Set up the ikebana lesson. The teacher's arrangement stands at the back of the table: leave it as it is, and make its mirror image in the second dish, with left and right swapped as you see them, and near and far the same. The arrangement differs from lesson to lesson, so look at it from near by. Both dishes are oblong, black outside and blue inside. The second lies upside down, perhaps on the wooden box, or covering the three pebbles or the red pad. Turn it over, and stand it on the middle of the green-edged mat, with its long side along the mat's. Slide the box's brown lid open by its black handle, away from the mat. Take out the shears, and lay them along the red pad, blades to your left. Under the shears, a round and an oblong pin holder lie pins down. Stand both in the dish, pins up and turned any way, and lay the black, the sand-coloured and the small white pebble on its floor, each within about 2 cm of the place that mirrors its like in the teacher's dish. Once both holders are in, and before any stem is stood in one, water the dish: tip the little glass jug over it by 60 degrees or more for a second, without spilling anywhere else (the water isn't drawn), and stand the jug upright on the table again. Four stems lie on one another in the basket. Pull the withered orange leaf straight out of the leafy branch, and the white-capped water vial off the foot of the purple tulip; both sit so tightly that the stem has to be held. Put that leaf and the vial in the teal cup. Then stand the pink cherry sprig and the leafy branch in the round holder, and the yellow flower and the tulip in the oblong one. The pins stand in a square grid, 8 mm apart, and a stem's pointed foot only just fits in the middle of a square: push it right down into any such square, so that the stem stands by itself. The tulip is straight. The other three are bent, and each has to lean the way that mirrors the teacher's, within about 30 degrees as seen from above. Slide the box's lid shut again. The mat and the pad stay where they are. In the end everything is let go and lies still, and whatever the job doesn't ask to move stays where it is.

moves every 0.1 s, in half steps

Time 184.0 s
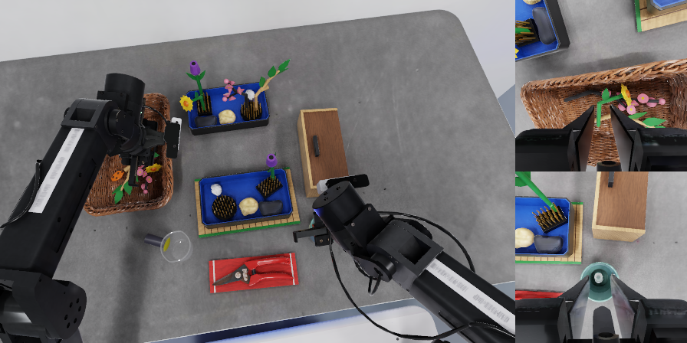C570 R535658285494591542599499516024 L440664324497596527492527404019

L474504503502498514500
L472504502501498516500
L473504500502498514500
L475504501501498512500
L477504502501498512500
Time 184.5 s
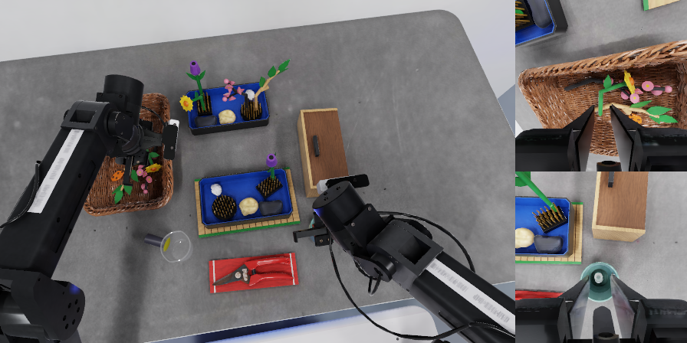C570 R535658285494591542599499516024 L435664325488595529490528404019

L477502502501498512500
L481504502502498510500
L487504500499498506500
L492502498
L493502497
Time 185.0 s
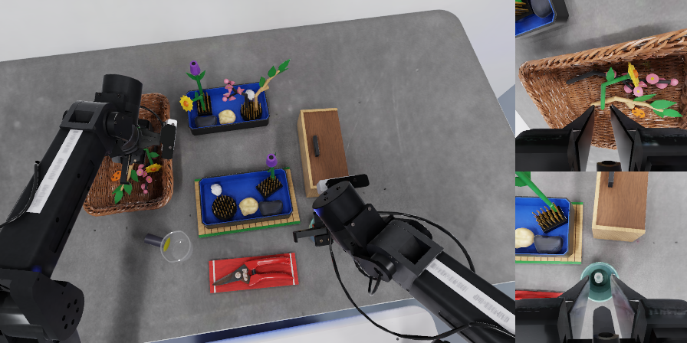C570 R535658285494591542599499516024 L433664326485594530489529405019

L494506495
L494506495
L495506496
L497506496
L498504499
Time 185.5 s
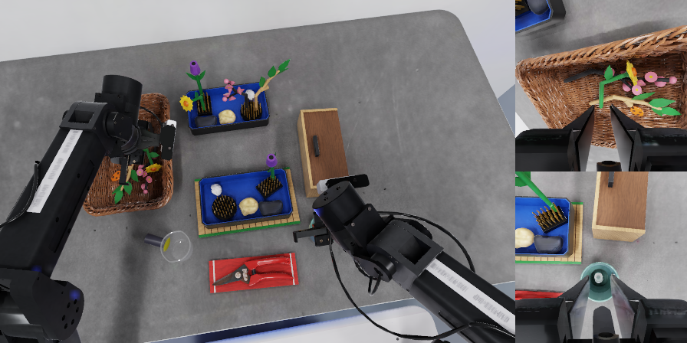C570 R535658285494591542599499516024 L433664326484594529490528405019

hold
hold
hold
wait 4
L497520507502502496500
L492542516499504493500
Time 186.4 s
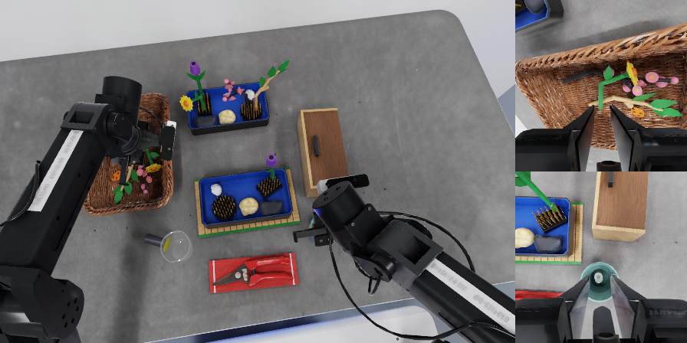C570 R535658285494591542599499516024 L432667326484594529489528405019

L492550521500504491500
L496548518501504494500
L501538516
L502536514
L501528512
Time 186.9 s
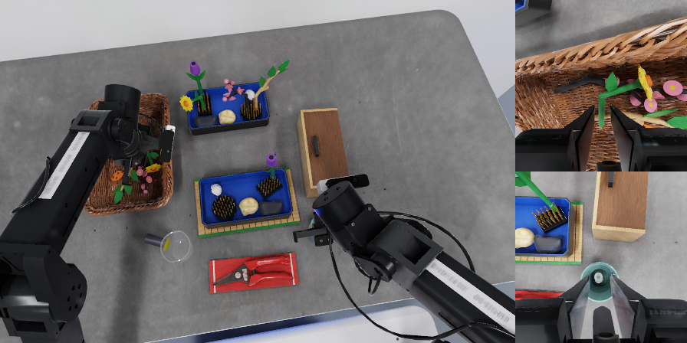C570 R535658285494591542599499516024 L430677330487595529488528405019

L500522509
L502512505
L504506502
L504504500501500498481
L504504500501500498481
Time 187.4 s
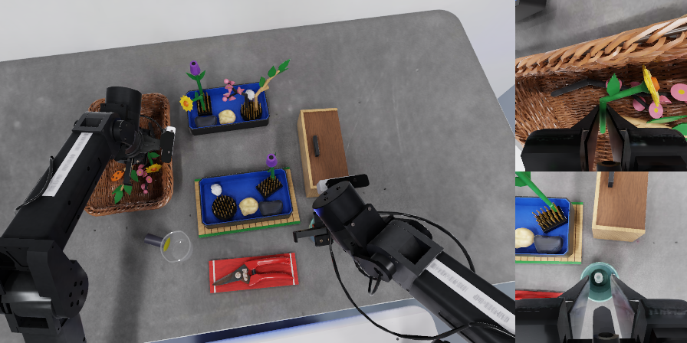C570 R535658285494591542599499516024 L430679330487595529488528405008

L504500502501502498492
L504500502501502498493
L504500500501500498493
L503500499501500498493
L503490499
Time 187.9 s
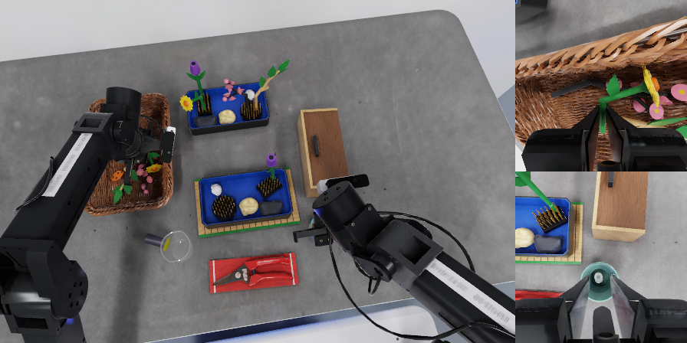C570 R535658285494591542599499516024 L430679330488595530488528405007

L503478499
L501456498
L499440497
L499430497
L498428495
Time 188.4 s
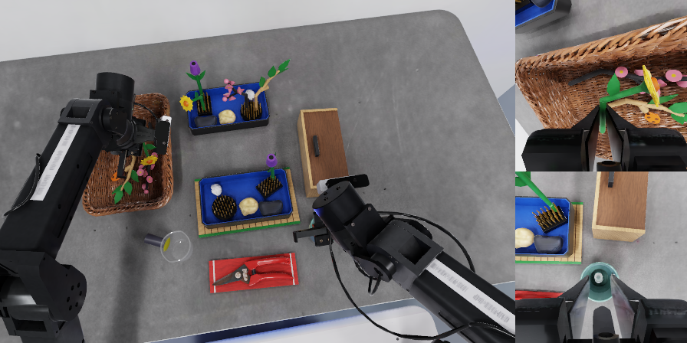C570 R535658285494591542599499516024 L430667331488594531488530405007

L499456493
L500486491
L499502493
hold
hold
hold
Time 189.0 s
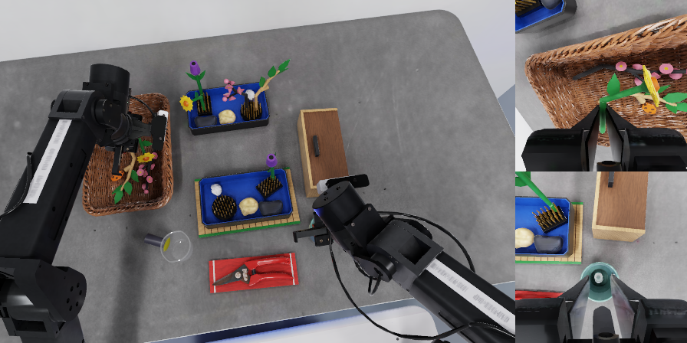C570 R535658285494591542599499516024 L430663330488595530488529405007

hold
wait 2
R493494479510496503505 L524498492504492487493
R486488460520490505505 L548494483509486473493
R484486450526490506500 L563488484515480465493
R485486453526490506500 L568484488517480464493
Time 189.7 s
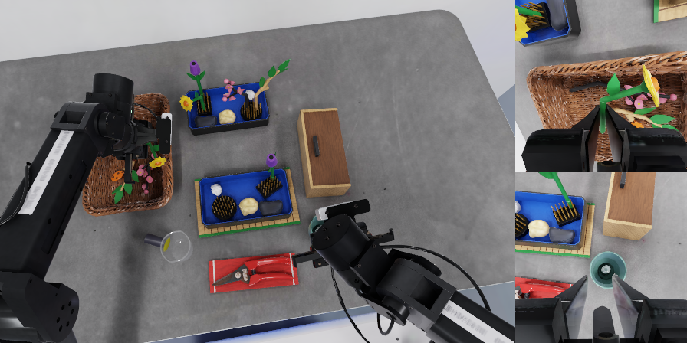C570 R532656277488584552597500523028 L438664326500594533501533406007

R492492474516496503500 L566486487517478464493
R498498495508502502500 L564486487518478462493
R501502503 L563484488518478462493
L564482491518478462493
L565480489518476462493
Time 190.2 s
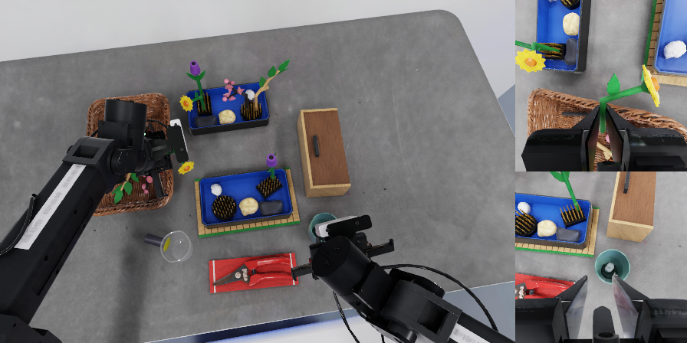C570 R531655275486581557597499524028 L453663321518588545526540412007

L565480489518476462493
L564480491518478462493
L564478491519478460493
L564478491519478460493
L564476491519476460493
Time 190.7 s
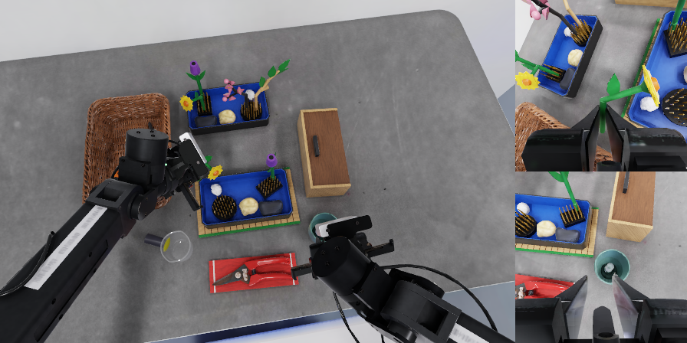C570 R532655275487581557597499524028 L469661316532575558551538423007

L562474490519476460493
L560474491519476460493
L559472493520476463493
L557472492520474463493
L557472492519474460493
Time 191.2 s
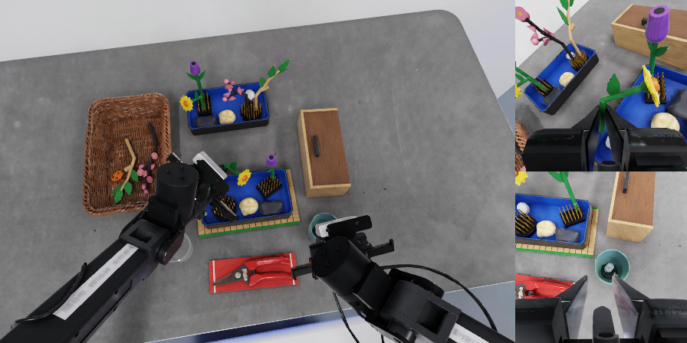C570 R532655275487581557597499524028 L484660311540558571572529437007

L555470491519474460493
L555470491519474460493
L554472490519474460493
L552474489519474460493
L546474491518476462493
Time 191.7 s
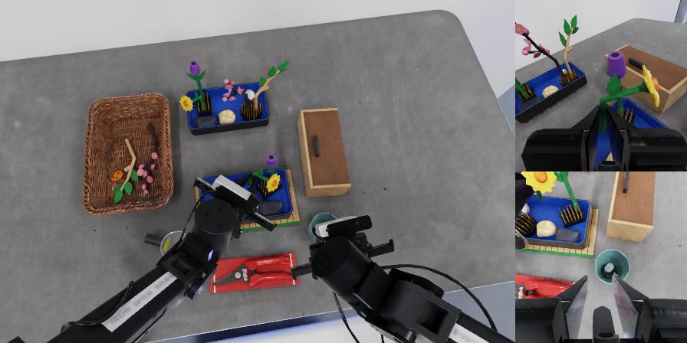C570 R532655275487581557597499524028 L499657306541537583587513452007

L529476496514482471493
L519482498511484477493
L517490497510484478493
L516496494509486482493
L507498499508490488493
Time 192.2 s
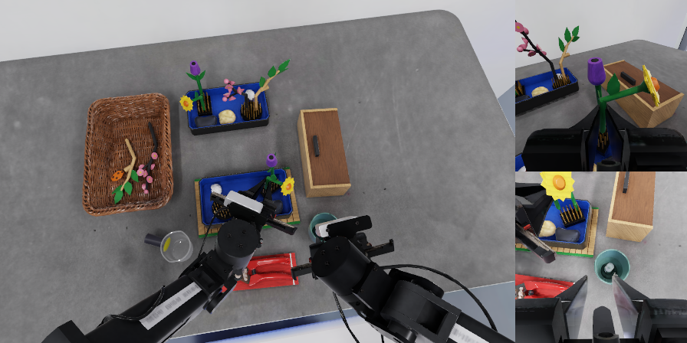C570 R532655275487581557597499524028 L506657305538527589592503460007

L496500503506494492493
L494504504504496495493
L496504503504496495493
L496504503504496495493
L495504502504496495493
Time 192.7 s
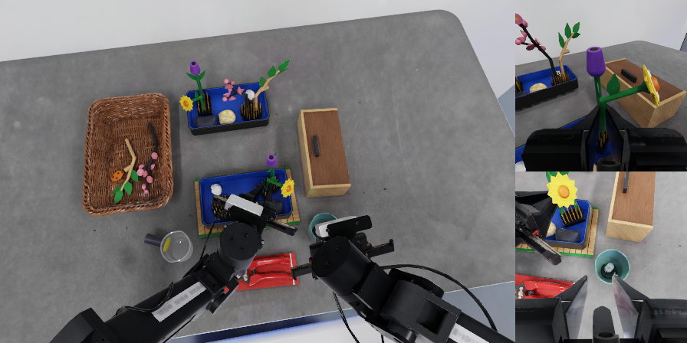C570 R532655275487581557597499524028 L506661305537526589592502461007

L495496502504496497493
L495492502
L496490503
L496490503
L495490502
L495490502
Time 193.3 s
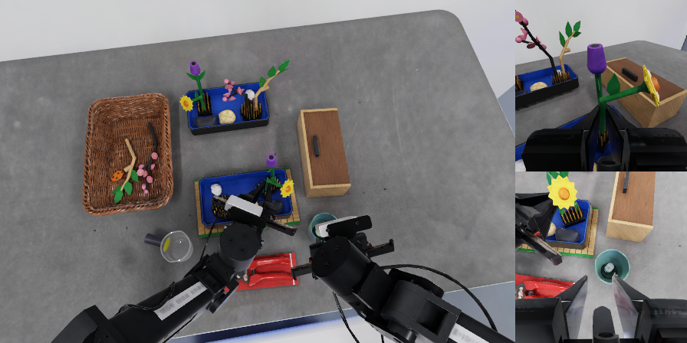C570 R532655275487581557597499524028 L506661305537525590592502462007

L497490501
L497492501
L498496499
hold
hold
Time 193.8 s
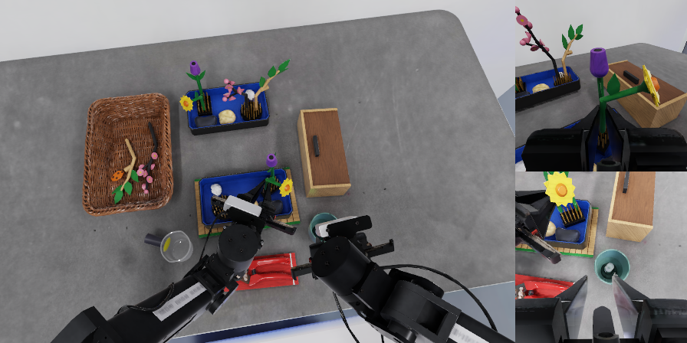C570 R532655275487581557597499524028 L505660305536524590593501463007

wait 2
L501506503501500498493
L500512504504500497493
L500514504
L498514504
L499516502
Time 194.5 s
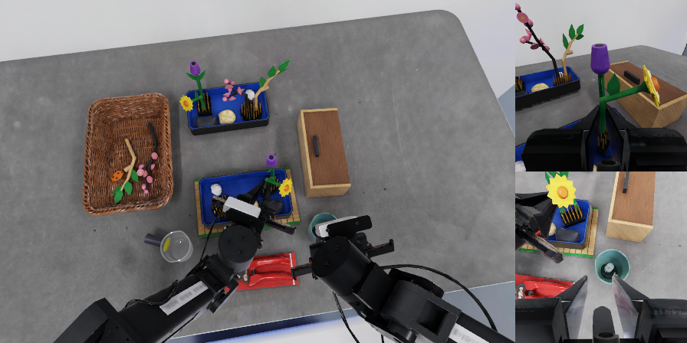C570 R532655275487581557597499524028 L505662306536522591593500463007

L500518500
L502518501
L502516501
L502516501
L500516500
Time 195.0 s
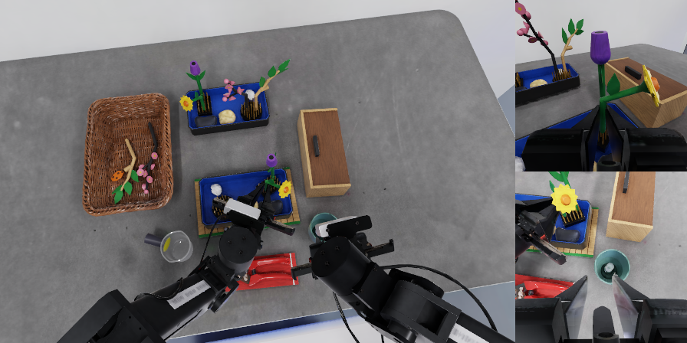C570 R532655275487581557597499524028 L506665306536522591593500463007

L500520500
L500520500
L500518500
L500518500
L500518500
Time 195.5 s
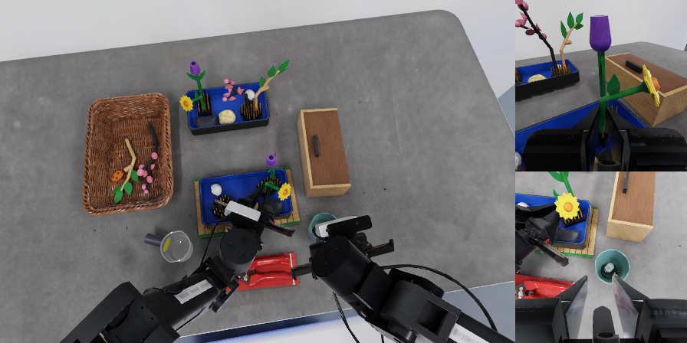C570 R532655275487581557597499524028 L506668306536521591593500463007

L500512500
L500508500
L500508500
L500508500
L500508500
L500508500
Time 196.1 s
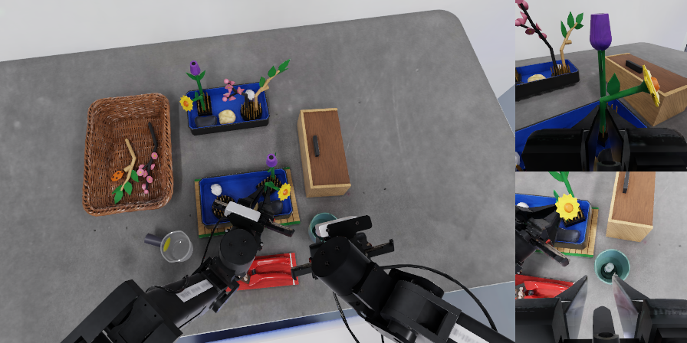C570 R532655275487581557597499524028 L506669306536521591593500463007

L498508499
L498508499
L498508499
L498508499
L498506499
L498506499
L498506499
L498506499
L498506499
L498506499
L498504499
L498504499
L500506500
L501504498
L501504498
L501504498500500500514
L501504498500500500513
L500500500501500498510
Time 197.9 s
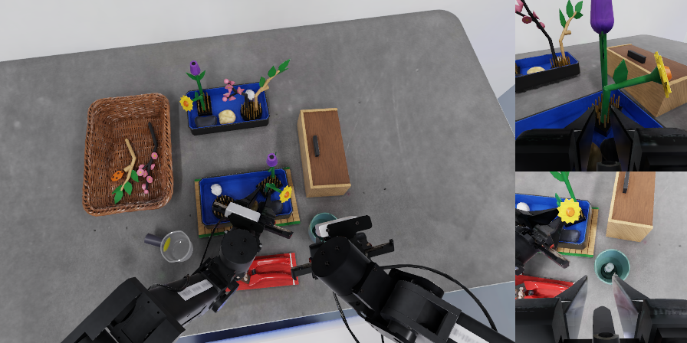C570 R532655275487581557597499524028 L505672305535525590593501463018

L505478504507502495500
L505478503507502495500
L505478503507500495500
L505478504505500494500
L504484502504500495500
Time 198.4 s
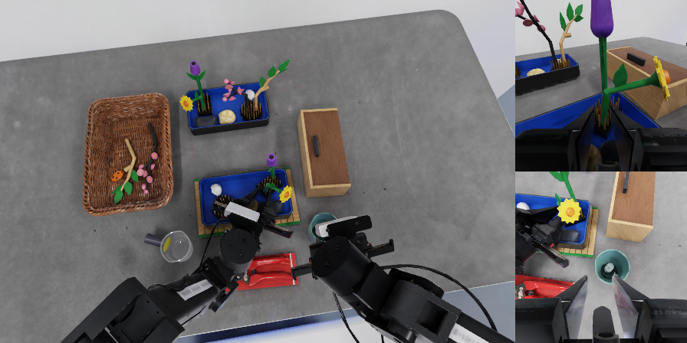C570 R532655275487581557597499524028 L505671305536524590593501463019

L504488502
L491486473
L480484446
L486486460
L469484485492494498500
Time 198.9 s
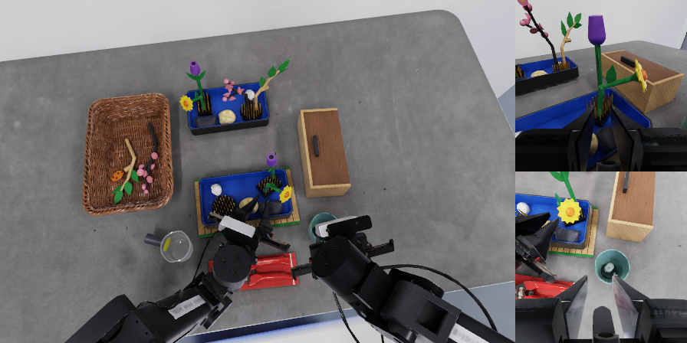C570 R532655275487581557597499524028 L503668298537522590592500462019

L445480494483488498500
L431480509477482498500
L430490520470482497500
L440498522472484498500
L445498522472486498500
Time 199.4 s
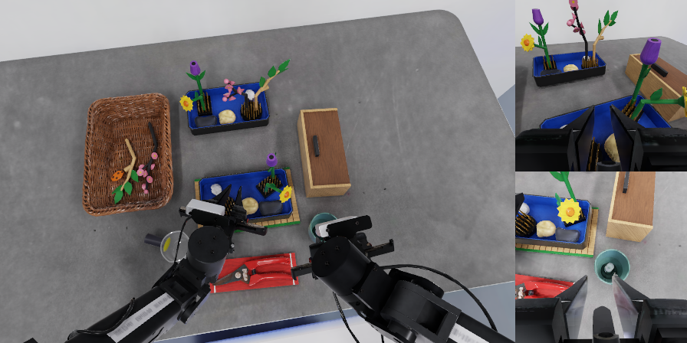C570 R532655275487581557597499524028 L488661302526536590597492475019

L440498524468484498500
L445498522472486498500
L443504521472486498500
L438508523470484499500
L444504520475486497500
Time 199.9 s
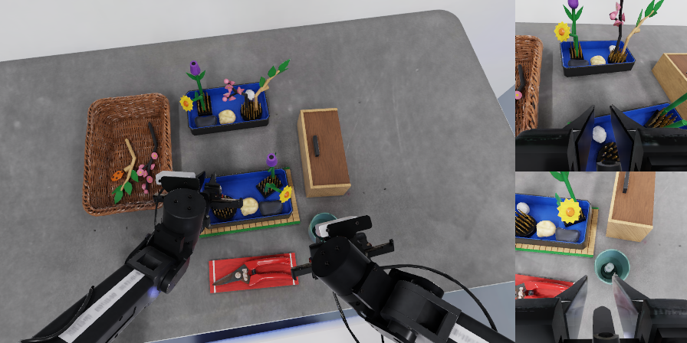C570 R532655275487581557597499524028 L474660309516553583599486490019

L444506520473486496500
L438508523469484496500
L444508520474484499500
L443514517472486498500
L439512521470484497500
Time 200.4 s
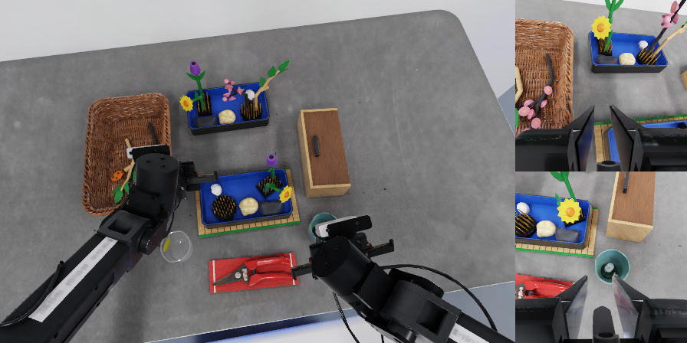C570 R532655275487581557597499524028 L461660316508568573598483505019

L444508520475484497500
L446510516472484498500
L439510520469484496500
L443510517472486498500
L442516514472484498500
